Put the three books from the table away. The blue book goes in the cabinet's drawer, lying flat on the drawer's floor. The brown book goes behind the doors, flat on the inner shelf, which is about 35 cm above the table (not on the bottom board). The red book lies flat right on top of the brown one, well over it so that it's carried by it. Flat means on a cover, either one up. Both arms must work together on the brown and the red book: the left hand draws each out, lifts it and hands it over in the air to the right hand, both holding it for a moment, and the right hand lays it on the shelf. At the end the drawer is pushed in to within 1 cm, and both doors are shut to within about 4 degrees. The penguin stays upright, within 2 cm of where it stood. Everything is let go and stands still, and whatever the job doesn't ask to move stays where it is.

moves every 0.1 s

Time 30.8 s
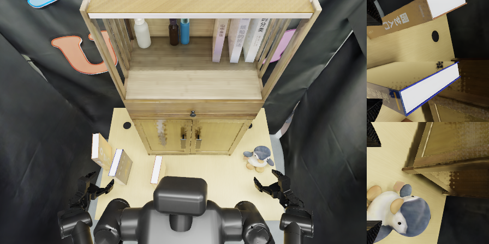C563 R607805326470557577593499537105e590736205 L388808323530559575593499463105e415746208

R498492502501500500500 L500492499500501501500
R496485505503499501500 L499484498500502501500
R485474516511497502495 L499472499502511505500e476481494
R474467526518495502495 L499464501503518509500e464475497
R464466533523494502492 L500466503503524513500
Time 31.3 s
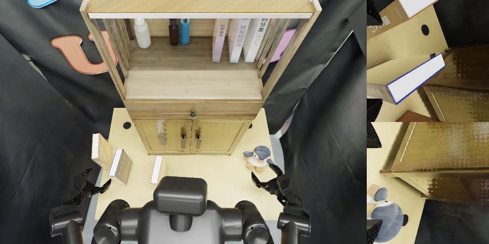C563 R599793334465541584591493541102e587739206 L389796324539560570583509446105e407740207

R460468534525494502493 L502471505503527514500
R457468531526494500492 L500477507504527514500
R457465528526495497494 L500481507504527514500
R458461522525497494492e492515514 L501484508504527514500
R459457517524498492494e497509510 L502484509504527514500
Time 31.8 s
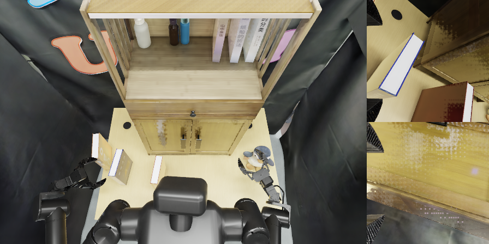C563 R578774347458502591586467540091e579751213 L391785327554568550541530414105e389733217

R457456509522498490492 L502486509504527514500
R459453506522499490494 L503488509504527514500
R461450503522499490492e497504504 L504490508504527513500
R462449501522499490494e505501504 L505490507504527513500
R459450498521496490492 L505492507504527514490
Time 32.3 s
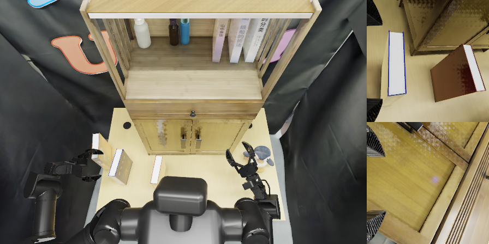C563 R558751349454476586575439523081e577754217 L394778331555579527486540410105e376726233

R460450498521495491495 L506493507504528514490
R461448499522493493493e509509522 L506494507504528514486
R461449499523491495494e518509531 L505495507504527514490
R457452500523487496492 L506496507504527514489
R457453502523485497494 L506497507504527513493
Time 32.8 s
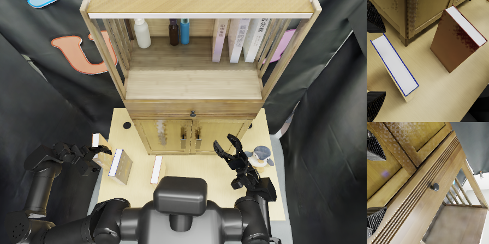C563 R537727348438452562566425507071e580759232 L398776334542590508435537433088e367712252

R458453506522484498492 L506498506503528514490
R458453508522483499494 L505499505503528514493
R460458512518485499493 L506499505504528514490
R463462515514488499495e501498567 L505501504503527514492
R475474512508492500500 L506502503503528514491
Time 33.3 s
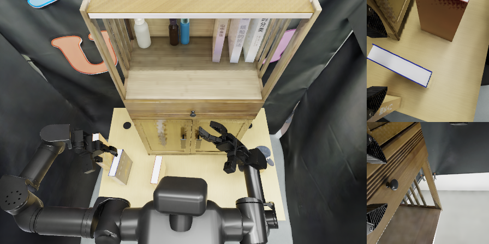C563 R518707352426439529564423500062e582763263 L401775338520598500405520477076e366690271

R485485508504496500500 L506506502503529515494
R494495504 L507510502503526513500
R498498502 L508512502503523511500
L506514500501515507500
L505514499500508503500
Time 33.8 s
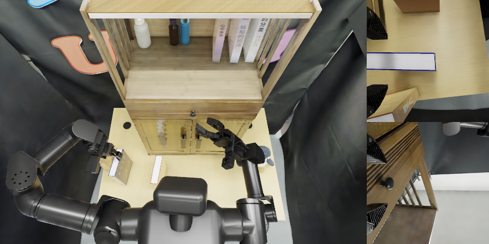C563 R516704354426438526564423500062e582762269 L403780339501600500401501514072e371681283

L501509499500503502500
L501503499
hold
hold
hold
R494496501 L502508501
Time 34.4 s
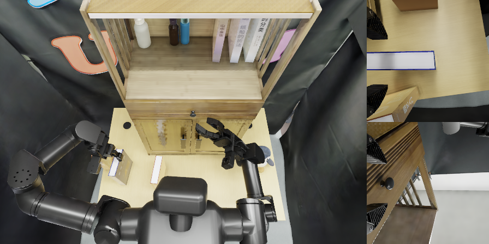C563 R515704354426438526564423500062e581762269 L403782339500600500401500516072e371681284

R489492503 L502516502500498500500
R484486503500500500493 L501526500
R482484503500500500493 L500533499
R482483502501499500491 L499532498
R482483504501499500494e498498511 L499529498
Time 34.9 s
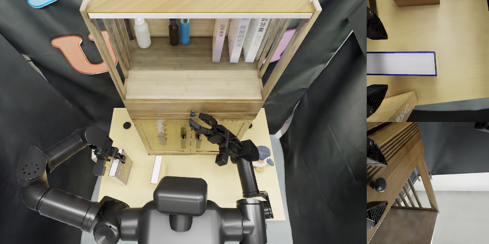C563 R507698357426438527564423500054e578763272 L404796339500600500401500514072e372683288

R487487503501500500460e503497509 L499518499500500500460
R492492500501500500460 L498509499500500500460
R497497499501500500460 L498503501500500500460
R499499499500500500474 L499501501500500500460
R499500499500500500475 L499500500500500500466
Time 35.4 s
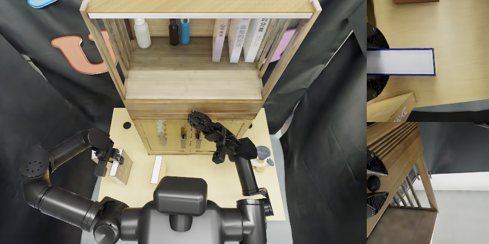C563 R505695358426438526564423500026e578762274 L404799339500600500401500515035e373685289

R499500499500500500475 L499500500500500500466
L499500501500500500466
hold
hold
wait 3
L500492500
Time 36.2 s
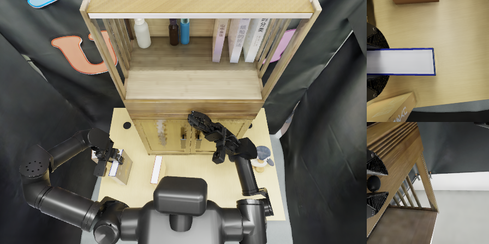C563 R505695358426438527564423500026e578762274 L404799339500600500401500515035e373685289

L500484500
L503463501501498499490
L505447501501497497490
Re507497502 L509434501502496493490
Re508496502 L510429500503494490490
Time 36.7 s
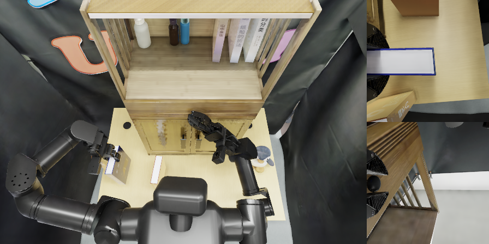C563 R505695358426438527565424500026e579762274 L405780337503600499401504511035e370682281

R498500499 L513427500503493487490
L513428501503493485490
L515427500502494481490
L516428499502494479490
L518429499502495476490
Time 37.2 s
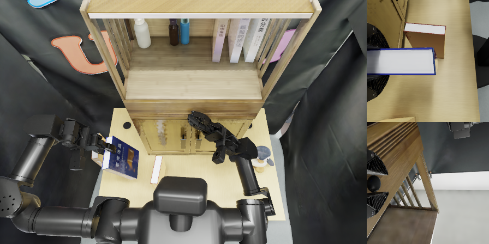C563 R505695358426438527564424500026e580762274 L413741335536593503407536498035e366686269

L519429498502497473490
L521429498502497471490
L522429498502498469490
L525429498502499467490e499513497
Re506497502 L525430499501500468490
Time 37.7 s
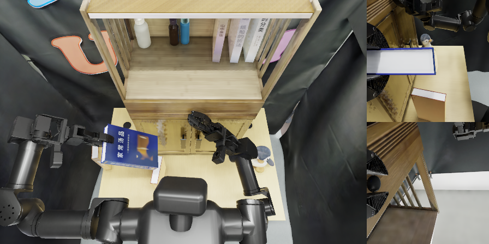C563 R505695358426438527565424500026e580762274 L424706334578562506438578496035e365693266

Re506497502 L528430498501501468490
L530431498501501470490e500501500
L534433500501501473490
L539434500502502475490
R499499497 L545444502501503484490
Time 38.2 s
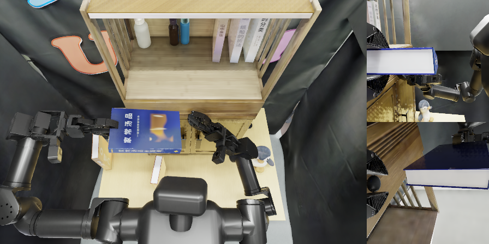C563 R505695358426438527565424500026e581761274 L440676335597522506478598498035e365689267

R499499495 L550450503500504491490e510451514
R498500482 L558459505501504499490
R498500470 L563466507501504503490
R498499454 L564477506500503506490
R498499445 L563482504500503506490
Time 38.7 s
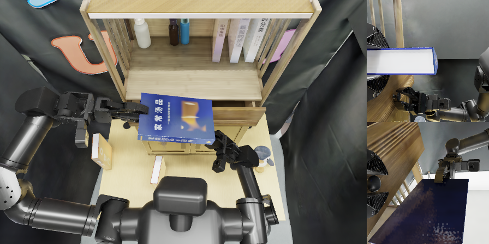C563 R505695349427438528564424500026e582763265 L469659339598521501479598499035e374663276

R498499440 L546489500500502503490
R498499440 L532491498500501500490e510489509
R498500441 L515493498e503499505
R498499440 L507493497
R498500445 L502493498
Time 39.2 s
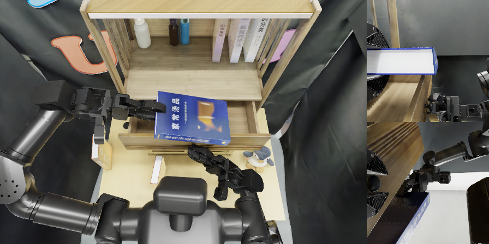C563 R505695319426438527564423499026e583760235 L483658340597526500474597500035e379656280

R498500450 L501493498
R498499467 L501493498
R498499481 L501492498
R498499491 L501494499
R498499494 L501495499
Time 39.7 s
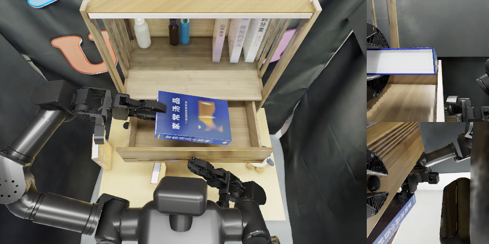C563 R505695308426438528564423500026e581755222 L483657340597525500475597500035e379656280

R498499495 L500497500
R498499495
R498499495
R498499495
R498499495
R498499495
R499499495
R498499495
R498499496
R499499497
R499499497
R499499497 L508503500500501501490
R499499496 L515506501500501502490
R499499496 L531517502500500505490
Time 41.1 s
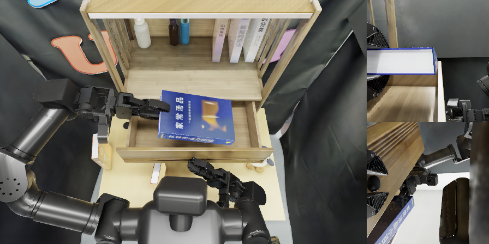C563 R505695308427438528564423500026e581755222 L488657340597525500475597500035e381654282

R499499497 L543525503500500507490
R499499497 L544537499500501508490
R499499497 L539545498500501508490
R499499497 L523546499500500506490
R499499497 L512542497500501504490
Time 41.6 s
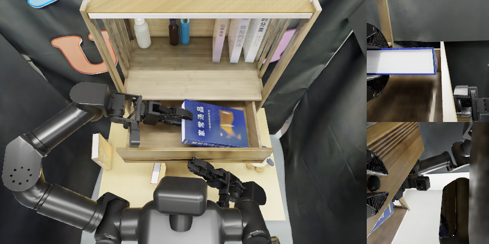C563 R505695308426438528564423500026e581755222 L505675341594535500465594501035e388649288

R499499497 L504530498499501502516e495511508
R499499497 L501522499499500501516e494511506
R499499497 L499515499500500500514
R499499497 L499517499500500502506
R499499497 L499512499500500502510
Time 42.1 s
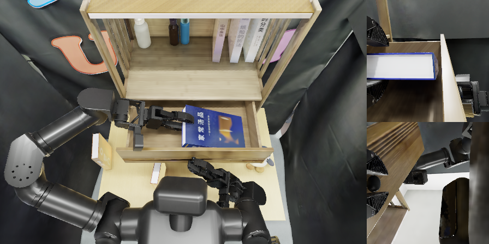C563 R505695308426438528564423500026e581755222 L506681341594534500466594500051e387652290

R499499497 L499509499500501502508
R499499497 L498508499500501502506
R499499497 L498507500
R499499497 L499507500
R499499497 L499507500
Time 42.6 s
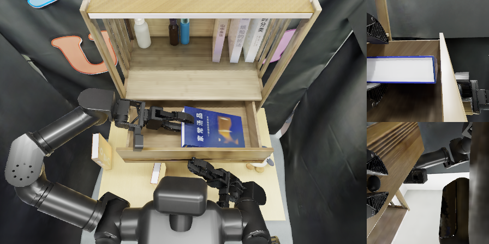C563 R505695308426438528564423500026e581755222 L506682341594535499465594500058e387652290

R499499497 L499505500
R499499497 L499506500500500504517
R499499497 L499507500500500506517
R499499497 L500506500501500508526
R499499497 L501507500501500511518
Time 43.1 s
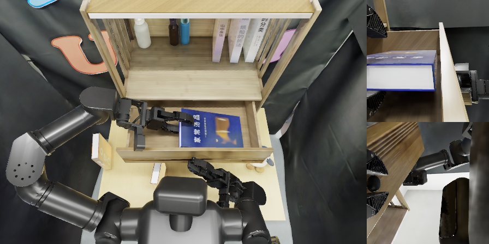C563 R505695308426438528564423500026e581755222 L506686341590543499457590500076e389650290

R499499497 L502509497501500512512
R499499497 L502509494501499512505
R499499497 L502512492500499512500
R499499497 L501515490500500513500
R499499497 L498519490500501513500
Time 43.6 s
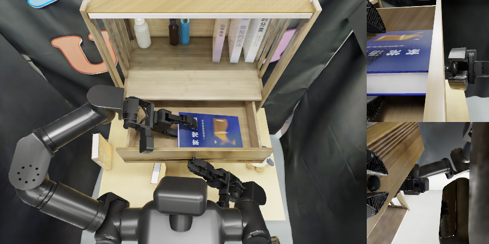C563 R505695308426438528564423500026e581755222 L506692338577563500437577500088e395642288

R499499497 L496520490501501512500
R499499497 L492518490500500510500
R499499497 L490514489500500508500
R499499497 L484507492500500504500
R499499497 L479502495e482511493
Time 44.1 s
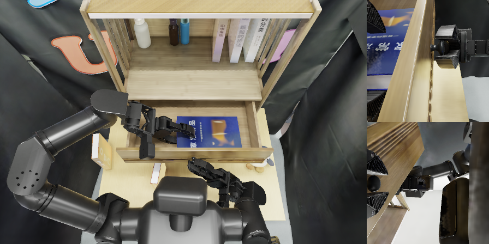C563 R505695308426438528564423500026e581755222 L502699333568573499427568501088e397639285

R499499497 L484500499e485511496
R499499497 L493502499
R499499497 L498503499
R499499497 L498503499
R499499497 L498503499
R499499497 L499503499
R499499497 L499503499
R499499497 L499502500
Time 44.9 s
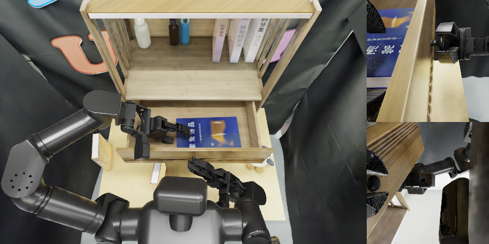C563 R505695308426438528564423500026e581755222 L498699333569573500427569500088e393642284

R499499497
R499499497
R499499497
R499499497
R499499497 L498492500
R499499497 L497484500
R499499497 L495463502
R499499497 L492449502
R499499497 L485441502
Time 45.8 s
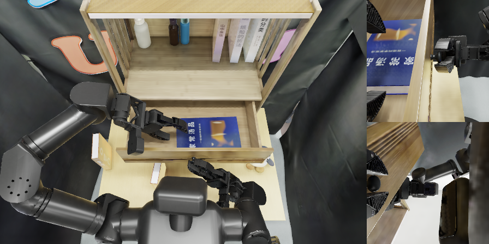C563 R505695308426438528564423500026e581756223 L495684332568573498426568500088e393640281

R499499497 L479440500
R499499505e509502512 L465450498
R499499513e511505521 L452461496502499497500e474519487
R499499533 L445474495501499496500e467529487
R499499547 L445480492501500496500
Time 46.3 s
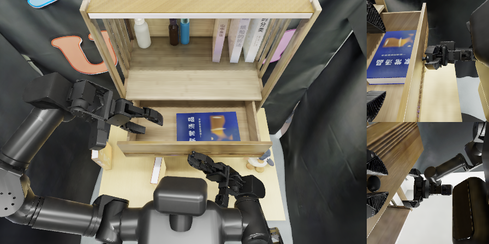C563 R505695314426438527564424500026e584758230 L475666330569572499428569501088e385645275

R499499556 L450495495501499499500
R500499557 L453507499500498502500
R500499559 L454527505500497508500
R500499560 L455542512501496513500
R500499551 L458551516501496515500
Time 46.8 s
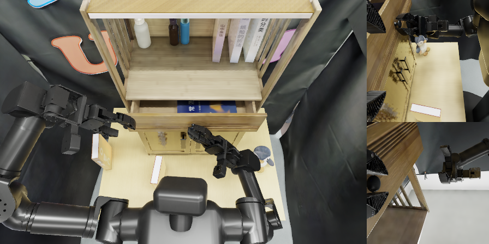C563 R505695343426438527565424500026e585762260 L450675331560580502420560498088e376656271

R499499541 L462553517500496515500
R499500529 L463555517499496514500
R499499524 L463557517500496513500e492520506
R499500515500499500530 L462557517500497511500
R499500509500500500530 L463555516500497509500
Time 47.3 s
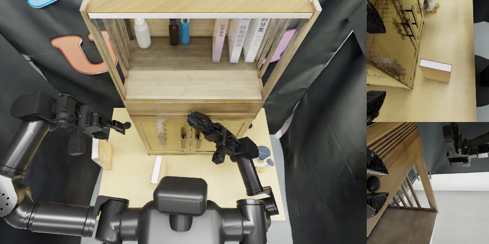C563 R504695357426438526564423500035e583760274 L427707340535593507407535493088e372666273

R500500503500500500527 L461554517500497509493
R501499502500500500512 L460553516499497508493
R501499502 L459552516499497506492
R502499501 L458552516499497506495
R503501500 L457552517499497506494
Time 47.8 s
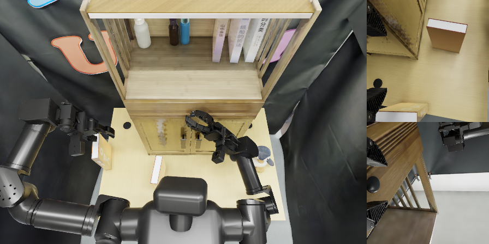C563 R504695358426438526564423500055e583760275 L408732348522597508403523489081e370674277

R504502499e498502498 L457551518499498506500
R511508493 L455551518498498506494
R518513487 L456550518497498507500
R521530482494502504500 L456550519496499507494
R520542478488504507500 L457550519496499507500
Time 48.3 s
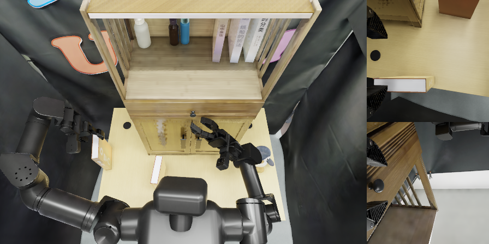C563 R511703352428437530566425502055e583762264 L382761358508600504401508487073e374680290

R514559484480506512500 L462549518496499507500
R510565491475507516500 L467549515496500506500
R505569497473507518500 L481538510498500503500
R503569499474508519500 L491528504499499502500
R502570497475508520500 L497514502e505498506
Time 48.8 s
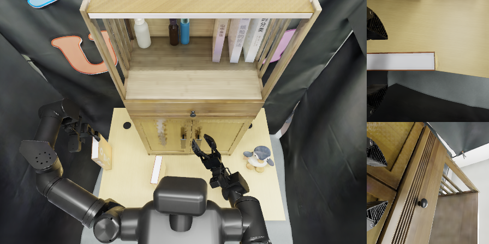C563 R515735348452439563586452519055e571764236 L370780363500600500401500486071e380687301

R502571494476508521500e485496474 L500506501e504494504
R504572490476507520500e495494479 L498499500
R503574486475505518500
R507573486472504513500 L501499501
R509571487470502509500e516485475
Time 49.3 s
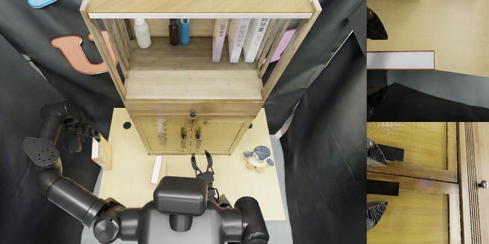C563 R518770344477465591597491521055e566761224 L369781363499600500401499486071e380685302

R509557494473500505500e528485483
R505544499477497502500
R501523506486498501500 Le503493502
R499510510494499500500 Le503492503
R499502508 L498499499
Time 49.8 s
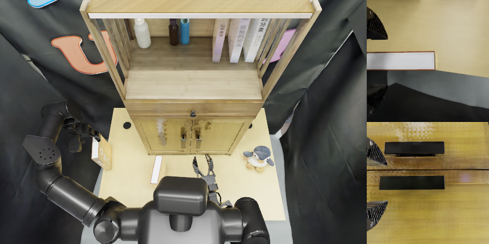C563 R520786346476490597597500524055e573757220 L369780364499600500401500486071e381683302

R501500504e506500504
Re506499503
hold
hold
hold
